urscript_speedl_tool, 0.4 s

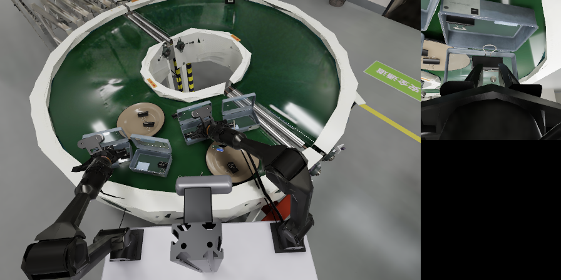R -39 782 559, -29 72 63, -90 2 -43, 20. L -427 752 416, -38 67 64, -88 -3 -48, 21. Camera 877, -1 84 54, 100 2 0

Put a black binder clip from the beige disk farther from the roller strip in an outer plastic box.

speedl(in_tool([0.007, -0.010, 0.015, -0.01, -0.04, -0.03]), a=5) # right
rq_move(255) # right
speedl(in_tool([0.009, 0.010, 0.025, -0.01, -0.02, -0.06]), a=5) # left
rq_move(255) # left
